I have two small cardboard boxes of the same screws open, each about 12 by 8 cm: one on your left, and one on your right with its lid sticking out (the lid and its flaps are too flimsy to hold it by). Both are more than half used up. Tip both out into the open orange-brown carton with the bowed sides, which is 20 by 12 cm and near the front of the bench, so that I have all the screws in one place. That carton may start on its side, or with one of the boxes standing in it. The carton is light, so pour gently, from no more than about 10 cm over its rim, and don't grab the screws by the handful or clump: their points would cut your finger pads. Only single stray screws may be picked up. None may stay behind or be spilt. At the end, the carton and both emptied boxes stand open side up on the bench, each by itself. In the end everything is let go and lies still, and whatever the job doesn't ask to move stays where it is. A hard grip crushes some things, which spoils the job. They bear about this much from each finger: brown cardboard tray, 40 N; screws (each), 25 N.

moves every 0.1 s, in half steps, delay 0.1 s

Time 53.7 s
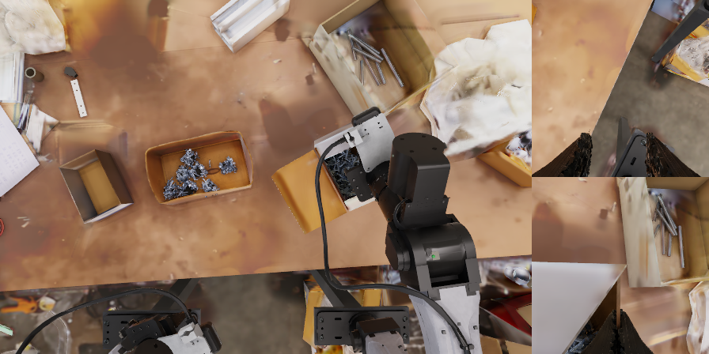C588 R538658272491578562583472548002 L473662194539589522547502412036

R427468550524470482500
R431474550523472484500
R423470554525472484500
R419466555529470484500
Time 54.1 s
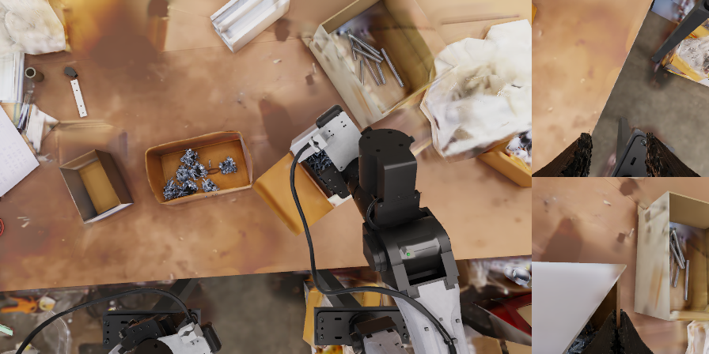C588 R528658274485576563573465559002 L473662194539589522547502412036

R421464555529472486500
R415464555531472487500
R413466555531472487500
R417466553531474487500
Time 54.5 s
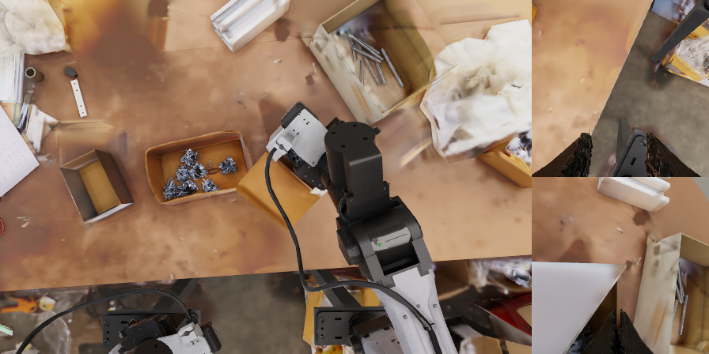C588 R516657278478572566560457567002 L473662194539589522547502412036

R411464551533472489500
R409464550535472489500
R413462549535474489500
R407462548539474489500
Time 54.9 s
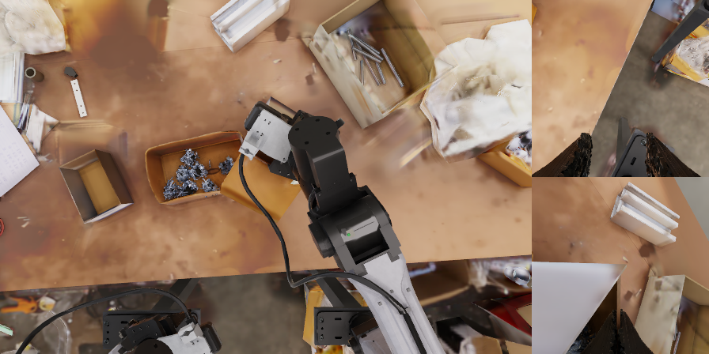C588 R504657281471569567546449573002 L473662194539589522547502412036

R404462546541474490500
R412460545539476491500
R406460542541476493500
R406460542541476493500
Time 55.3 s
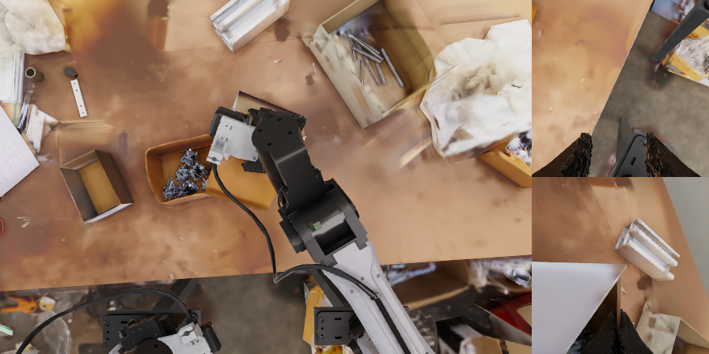C588 R492658283465564568532440573002 L473662194539589522547502412036

R412458539541478495500
R417460533538480497500
R429458530538484499500
R435458529536488499500
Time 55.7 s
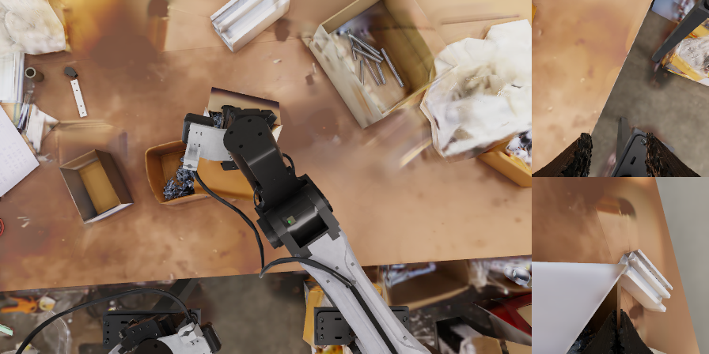C588 R482659284458559569520432571002 L473662194539589522547502412036

R441460527534490501500
R451464528530494501500
R460466527528496502500
R462464525526496502500
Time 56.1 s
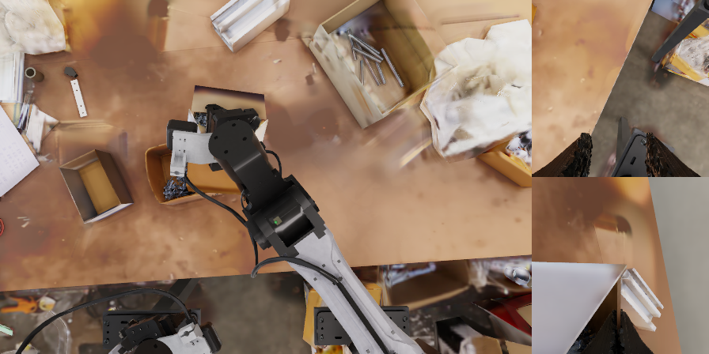C588 R477659285455556569514428568002 L473662194539589522547502412036

R462466523526496502500
R460468521526496502500
R458470520526496502500
R462470521526498504500
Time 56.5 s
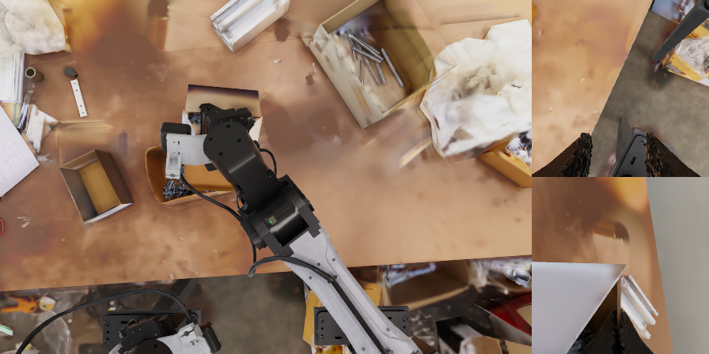C588 R474659285453554570511425565002 L473662194539589522547502412036

R470472521522500504500
R476472522520502504500
R480474522518504504500
R480476522518504504500
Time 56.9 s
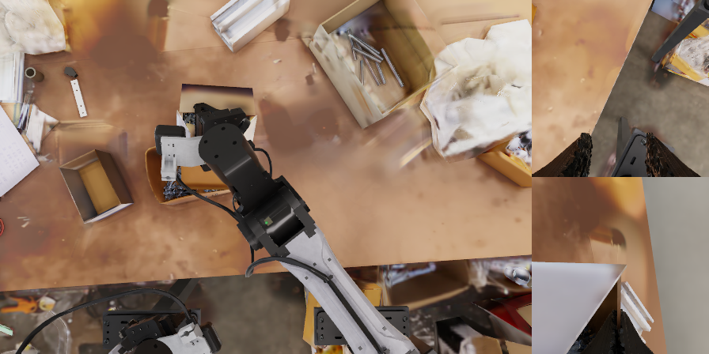C588 R473658285452553570510424564002 L473662194539589522547502412036

R480474522518504506500
R482472519518502506500
R487468515515502507500
R493468513511502507500
